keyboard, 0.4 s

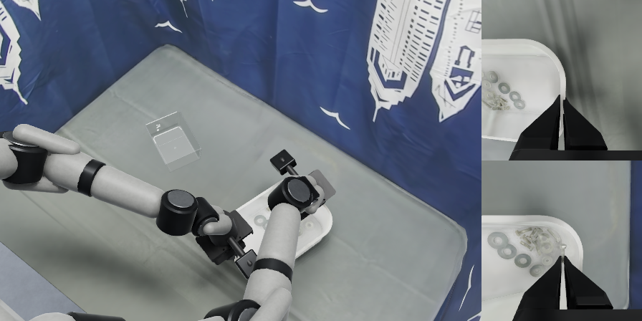R 147 1006 503, 5 95 30, 81 -22 55, 4. L -17 998 371, 18 98 -12, -80 8 -60, 3. Camera 1053, 0 85 52, 100 0 0

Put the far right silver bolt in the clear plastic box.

R> a16 r48 s14 x4 L> x3
